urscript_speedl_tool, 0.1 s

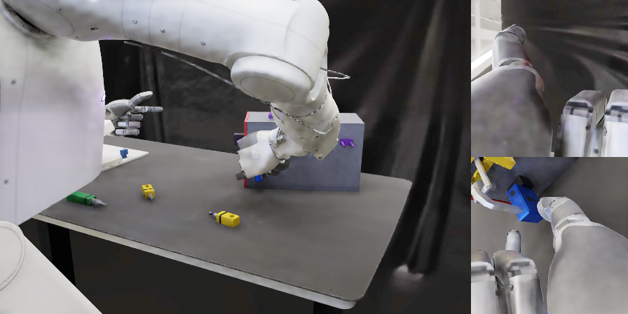R 52 332 974, 7 48 87, 100 -1 -7, 35, tips -45 -78 197, -42 -121 196, -23 -77 98, -3 -80 91, 15 -87 82. L -221 222 1201, 99 -16 -2, 11 55 83, 97, tips -57 47 199, -60 162 196, -20 77 100, 0 78 93, 19 82 85. Camera 397, 0 29 96, 100 0 0

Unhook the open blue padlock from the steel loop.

speedl(in_tool([0.003, 0.004, 0.018, 0.00, 0.00, 0.00]), a=5) # right
rq_move(162) # right
set_thumb([0.000, 0.000, 0.000]) # right
set_index([0.000, 0.000, 0.000]) # right
set_middle([0.000, 0.000, 0.000]) # right
set_ring([0.000, 0.000, 0.000]) # right
set_little([0.000, 0.000, 0.000]) # right
speedl(in_tool([0.000, 0.000, 0.000, 0.00, 0.00, 0.00]), a=5) # left
rq_move(0) # left
set_thumb([0.000, 0.000, 0.000]) # left
set_index([0.000, 0.000, 0.000]) # left
set_middle([0.000, 0.000, 0.000]) # left
set_ring([0.000, 0.000, 0.000]) # left
set_little([0.000, 0.000, 0.000]) # left
